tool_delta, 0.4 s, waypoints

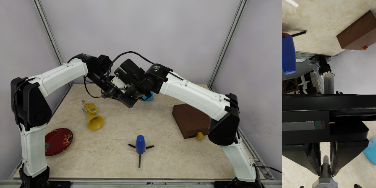R -64 406 465, -37 74 56, 54 -32 78, 50. L -86 439 487, 70 69 -18, 52 -32 79, 12. Camera 659, 0 64 77, 100 0 0

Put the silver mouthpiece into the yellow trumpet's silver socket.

R497494511501499498499 L500500500500500500488
